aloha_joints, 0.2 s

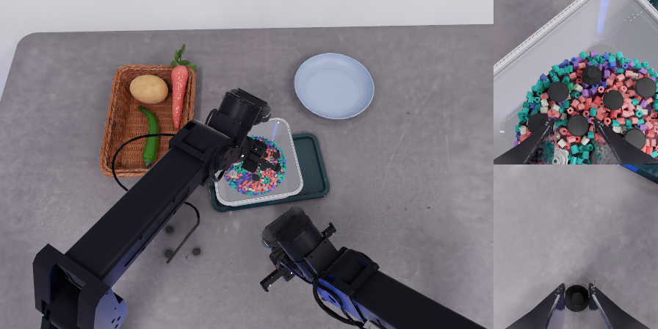R joints 40 93 48 -17 3 5, 279 -75 34, 37 26 -89, 57 -82 0, 15. L joints -32 132 116 -44 -1 0, 475 -6 99, 42 -26 -87, -53 -84 0, 24. Camera 143 4 774, 40 -1 -92, -4 -100 0
[-0.560, 2.296, 2.029, -0.773, -0.023, -0.008, 0.28, 0.702, 1.622, 0.840, -0.299, 0.054, 0.080, 0.17]

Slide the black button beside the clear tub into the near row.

[-0.560, 2.302, 2.028, -0.769, -0.018, -0.008, 0.27, 0.702, 1.617, 0.837, -0.304, 0.058, 0.083, 0.00]
